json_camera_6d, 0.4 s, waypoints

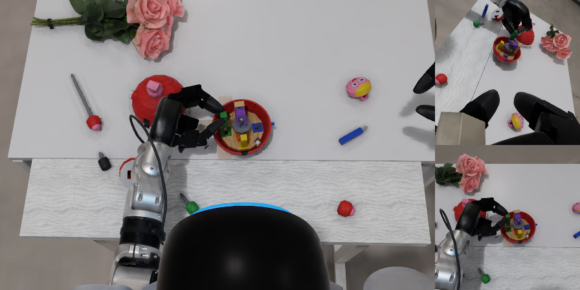R 286 -65 692, -79 11 60, -19 -98 -8, 16, tips -8 66 125, -12 89 122, -48 36 55. L 5 -47 818, 99 -9 11, -12 -95 29, 10, tips 16 77 121, 16 92 126, 51 47 52. Camera 845, -6 -35 -93
{"right": {"position": [0.286, -0.065, 0.692], "rotation": [-0.580, 0.179, -0.795, -0.192, -0.978, -0.080], "gripper": 0.016, "thumb": [-0.008, 0.066, 0.125], "index": [-0.012, 0.089, 0.122], "middle": [-0.048, 0.036, 0.055]}, "left": {"position": [0.005, -0.047, 0.818], "rotation": [-0.075, 0.300, 0.951, -0.123, -0.949, 0.290], "gripper": 0.010, "thumb": [0.016, 0.077, 0.121], "index": [0.016, 0.092, 0.126], "middle": [0.051, 0.047, 0.052]}}

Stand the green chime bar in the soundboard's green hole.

{"right": {"position": [0.286, -0.065, 0.692], "rotation": [-0.580, 0.179, -0.795, -0.192, -0.978, -0.080], "gripper": 0.022, "thumb": [-0.008, 0.066, 0.125], "index": [-0.012, 0.089, 0.122], "middle": [-0.048, 0.036, 0.055]}, "left": {"position": [0.005, -0.042, 0.830], "rotation": [-0.079, 0.299, 0.951, -0.117, -0.950, 0.290], "gripper": 0.000, "thumb": [0.016, 0.076, 0.121], "index": [0.016, 0.092, 0.126], "middle": [0.051, 0.047, 0.052]}}
